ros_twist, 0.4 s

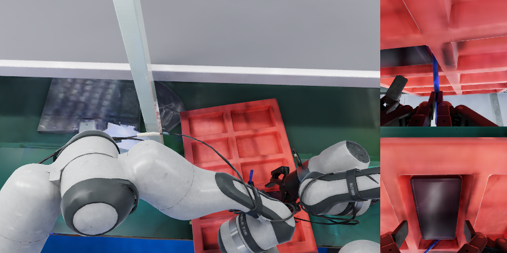R 309 -251 32, -10 44 -89, -99 -16 3, 83. L 336 -183 72, 84 0 -54, 2 100 2, 8. Camera -27 -21 1130, 47 3 -88, 5 -100 -1

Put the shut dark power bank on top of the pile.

right_twist: {linear: {x: -0.001, y: 0.000, z: 0.015}, angular: {x: 0.00, y: 0.00, z: 0.00}}
right_gripper: {position: 0.084}
left_twist: {linear: {x: -0.001, y: 0.002, z: -0.004}, angular: {x: 0.02, y: 0.00, z: -0.01}}
left_gripper: {position: 0.000}
